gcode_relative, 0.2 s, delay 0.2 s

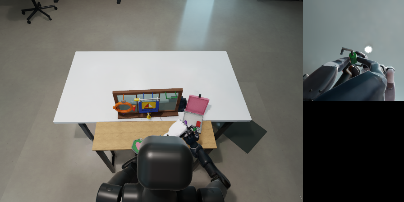R 377 -210 238, -9 -9 99, 73 67 13, 12, tips 1 93 166, 1 131 179, -12 97 120, -32 101 120, -51 103 118. L 375 -201 236, 25 -89 -38, 40 -27 88, 31, tips -13 108 156, -14 162 161, 5 116 106, 20 117 104, 41 119 104. Camera -81 41 1200, 56 1 -83, 3 -100 1

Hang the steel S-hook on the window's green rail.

T1 G91 G1 X0.0 Y0.0 Z0.0 A0.0 B0.0 C0.0 S0.0
T2 G91 G1 X0.3 Y0.1 Z0.5 A0.0 B0.0 C0.0 S30.4
